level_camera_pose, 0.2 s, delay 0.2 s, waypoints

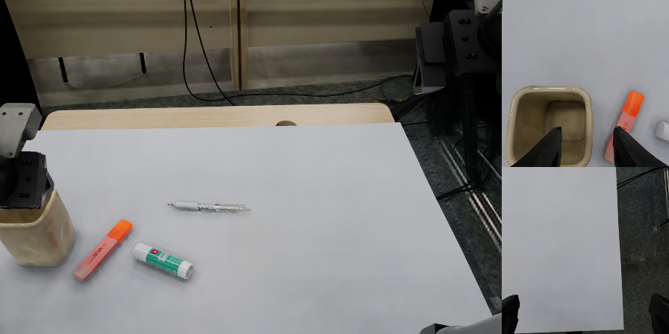R 240 268 402, 0 89 46, 100 0 1, 90. L -298 421 387, 1 80 61, 100 0 -1, 34. Camera 578, 0 70 71, 100 0 0
R560567351500589546600500501090 L426605347501580561600500499034

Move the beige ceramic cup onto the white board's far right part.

L425608348501581559600500499034
